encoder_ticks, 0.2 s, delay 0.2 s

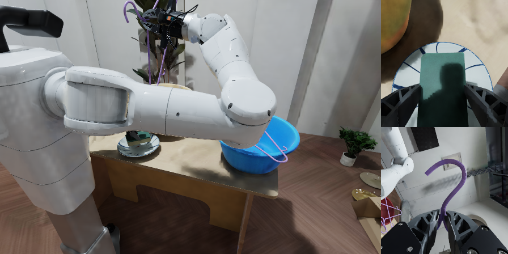R joints -22 -17 42 -108 49 -38 41, 376 -82 582, 8 99 11, 34 -13 93, 13. L joints 15 -44 12 -112 -101 41 34, 397 43 79, 30 -30 -90, -70 -71 0, 58. Camera -286 -516 637, 79 33 -51, 38 -92 0
1803,1855,2524,816,2610,1618,2520,13,2215,1546,2183,777,894,2515,2431,58

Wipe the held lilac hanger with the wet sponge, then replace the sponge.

1803,1855,2524,816,2610,1618,2520,0,2241,1525,2201,813,933,2492,2412,17
